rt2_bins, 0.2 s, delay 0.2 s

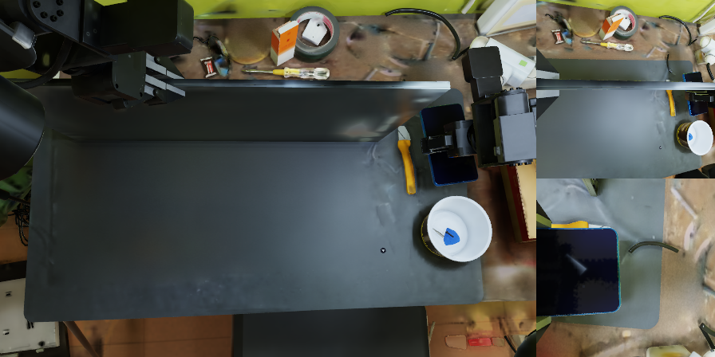R 397 -133 78, 20 2 -98, 11 -99 0, 78. L 384 311 347, 12 -44 -89, -99 0 -14, 10. Camera 145 202 867, 23 -2 -97, 0 -100 2

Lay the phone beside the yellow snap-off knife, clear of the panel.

0 135 126 111 127 128 122 106 128 128 128 128 128 128 255
